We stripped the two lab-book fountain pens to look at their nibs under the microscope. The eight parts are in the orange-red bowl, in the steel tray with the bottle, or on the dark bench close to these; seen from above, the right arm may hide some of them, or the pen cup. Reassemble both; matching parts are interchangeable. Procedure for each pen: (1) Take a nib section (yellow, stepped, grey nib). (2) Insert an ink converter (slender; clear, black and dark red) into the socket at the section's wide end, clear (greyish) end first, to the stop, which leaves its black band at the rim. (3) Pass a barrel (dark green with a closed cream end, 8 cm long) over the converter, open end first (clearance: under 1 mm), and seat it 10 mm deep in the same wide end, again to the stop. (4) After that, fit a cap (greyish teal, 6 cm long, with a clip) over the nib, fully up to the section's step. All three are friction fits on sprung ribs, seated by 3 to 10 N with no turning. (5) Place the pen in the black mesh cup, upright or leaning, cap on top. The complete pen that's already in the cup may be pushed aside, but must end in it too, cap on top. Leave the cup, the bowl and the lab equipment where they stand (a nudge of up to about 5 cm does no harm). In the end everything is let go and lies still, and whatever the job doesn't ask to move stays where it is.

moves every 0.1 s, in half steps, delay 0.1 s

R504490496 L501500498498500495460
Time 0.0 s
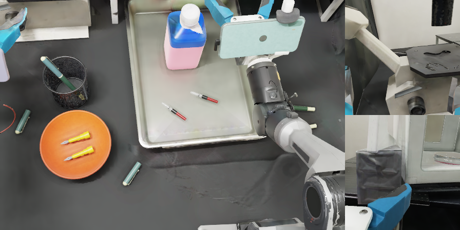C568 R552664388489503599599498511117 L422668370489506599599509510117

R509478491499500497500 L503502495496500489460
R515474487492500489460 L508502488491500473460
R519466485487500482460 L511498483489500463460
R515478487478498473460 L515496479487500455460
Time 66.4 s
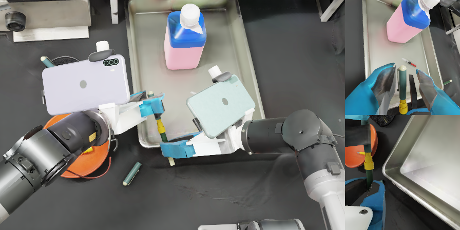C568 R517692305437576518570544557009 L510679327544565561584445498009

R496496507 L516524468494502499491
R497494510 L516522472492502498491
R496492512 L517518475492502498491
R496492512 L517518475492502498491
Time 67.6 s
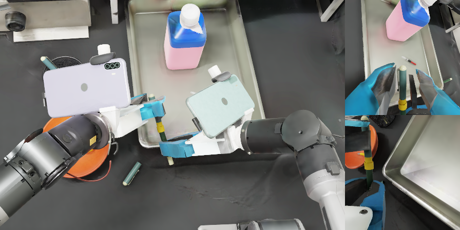C568 R516692306437575519570544556009 L510680326545566560584445497009

L501504498
L501504498
L501504498
L501504498
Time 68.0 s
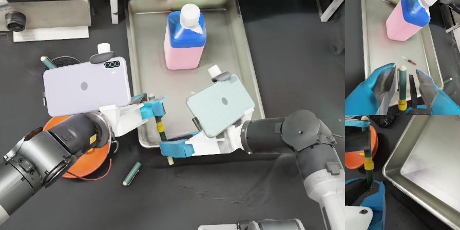C568 R516692306437575519570544556009 L510680326545566560584445498009

L501504498
hold
hold
R501500498500500500514
R501500498500500500513
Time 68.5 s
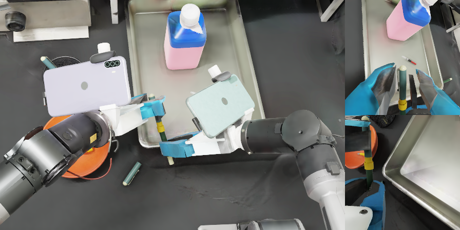C568 R516692306437575519570544556010 L510680326545567559584445498009

R508492497501500498510
R519490485499500493500 L490494511
R535492484501494485500 L487492516505498503491
R549500482501488476500 L488492514
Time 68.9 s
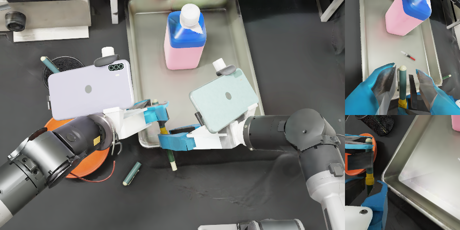C568 R517688310437574524571542556021 L512681323546568557583444499009

R557520493501478467500 L480484521510498503491
R560536505499470462500 L471476532514500503491
R555544510497468461500 L455464545522500504491
R551550510496468462500 L446452554529502505491
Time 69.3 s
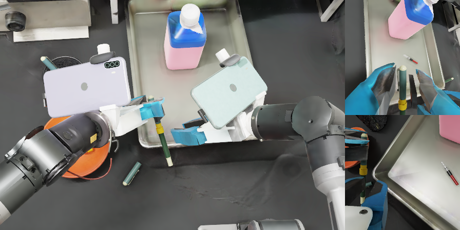C568 R524687313446581523572529564021 L509681326544567560584446499009

R545548504495470466500 L446448554530502506491
R546544507496470469500 L445444553533504510491
R546544512496470469500 L441444551535504511491
R545542509497472470500 L442446549536504513491
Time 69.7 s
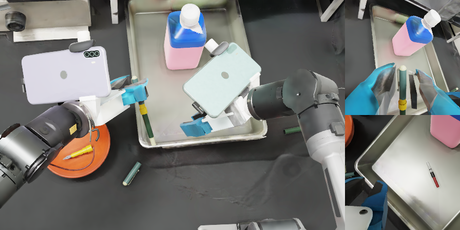C568 R530691319457588519566517573021 L500675334542560568586449492009

R547544512496470467500 L440444548537504516491
R551544519497468465500 L438442547540506518491
R544540515496472471500 L449448539534506517491
R547542521496468467500 L448446537538506519491
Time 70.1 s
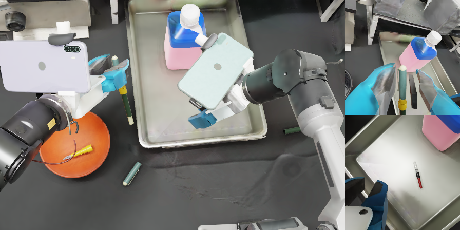C568 R535695325467593515558507581021 L490668342539551577590459482009

R552544530498464463500 L445444538538506521491
R557546542498460459500 L444442537544506524491
R559546543498460459500 L448442537545506527491
R546536525496470469500 L466454523533504519491
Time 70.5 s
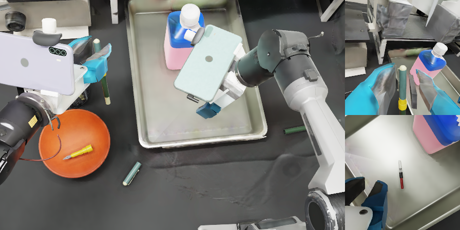C568 R540700333479597513544497590021 L481663347536540584593475473009

R542532519496472471500 L475458519530504520491
R538530517496474473500 L479464516529504519491
R538530519496474473500 L479464516530504521491
R536526509494480477500 L484468510523504516491
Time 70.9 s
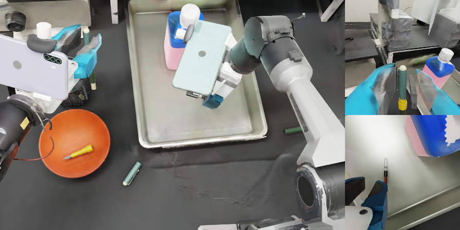C568 R544703340488598513532492594021 L477660351534532588594487468009

R533522505495482479500 L486468511526504520491
R530520502495484479500 L486470511530504521491
R528520498494484481500 L486470511529504523491
R525518490494488486500 L487476509530504524491
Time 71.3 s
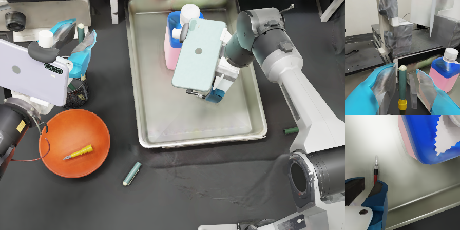C568 R546705344494599513526489596021 L474658352534526590594500465009

R523516485493490487500 L486482511532502525491
R521512484493492487500 L489486508526500520491
R521512484492494489500 L492494507519498516491
R522512482494494490500 L496496504514500512491
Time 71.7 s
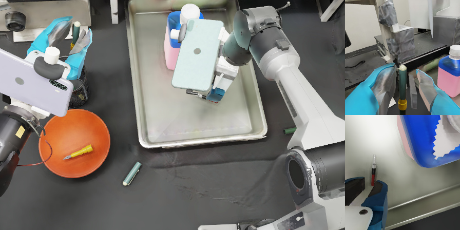C568 R546705345495599513523488596021 L472658353533518593592515464009

R521514481494494490500 L498494504512500508491
R518512482494494490500 L499492502509500504491
R513510484495496493500 L499490502507500504491
R506508487495498497500 L501488503505500503491
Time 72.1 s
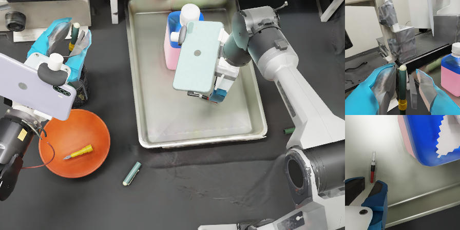C568 R548706344498599512521488597021 L472659353532516593592519465009

R504504493 L501488503
R502502496 L501488503
L504490502
L502490501
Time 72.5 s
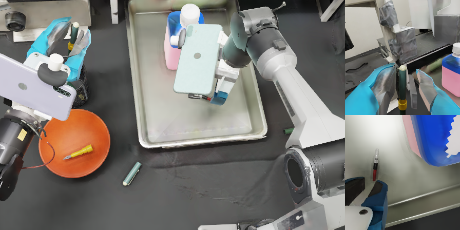C568 R549707343499599511520490598021 L471658353532516594592520466009

L502494501
L500496500
hold
L497512501
L497526501
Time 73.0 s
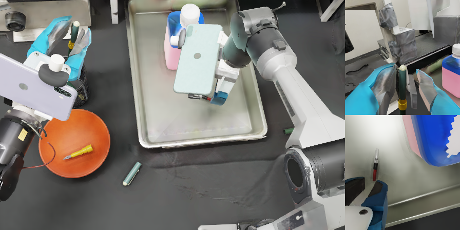C568 R549707343499599511520490598021 L472658354532515594592520466009

L491556500
L487582498500498500491
L488570496
L488568496500496500491
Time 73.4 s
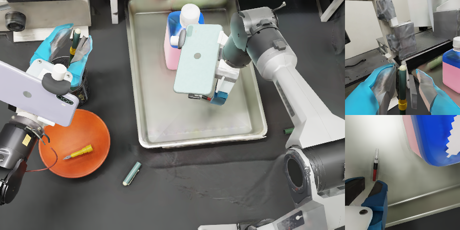C568 R549707343499599511520490598021 L471666353532514594591521465009

L483568498
L485552499
L484550496
L488544496500496500491
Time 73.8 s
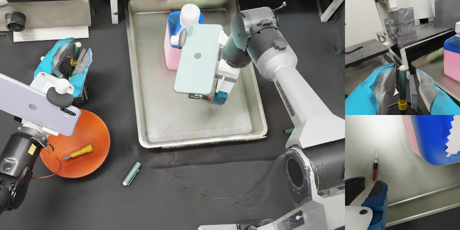C568 R549707343499599511520490597021 L470676353531514594592521467009

L488538496
L491532496
L493518496
L495510497
